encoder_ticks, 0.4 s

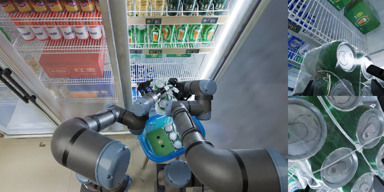R joints -86 -82 -133 -20 110 -137, 489 -217 114, 51 38 -77, 37 71 60, 88. L joints -112 -93 -136 14 85 -53, 459 -140 124, 72 -38 -58, 17 -71 68, 88. Camera -135 -36 984, 54 0 -84, 3 -100 2
1066,1111,533,1823,3302,487,88,779,987,501,2202,3012,1440,88

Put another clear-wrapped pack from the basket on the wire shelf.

1100,1093,551,1860,3286,534,88,822,989,519,2189,2971,1483,87
